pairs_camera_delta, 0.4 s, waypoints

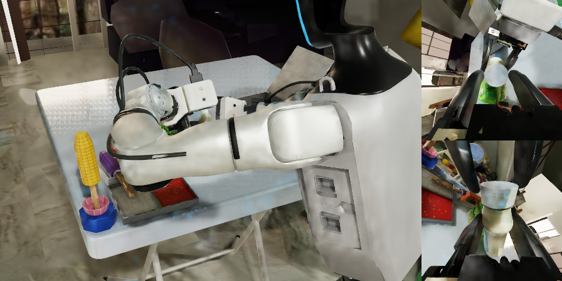R -34 -50 997, -98 -3 22, 5 -99 10, 44. L -39 -57 940, 38 3 93, 27 95 -14, 41. Camera 571, 0 -87 -48

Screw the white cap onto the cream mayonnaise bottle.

R: position x=+0 y=+0 z=+1 rotation rx=+0.0 ry=+0.1 rz=+0.0 grip=-44 | L: position x=+1 y=+0 z=+0 rotation rx=+2.6 ry=+1.8 rz=+20.5 grip=-41
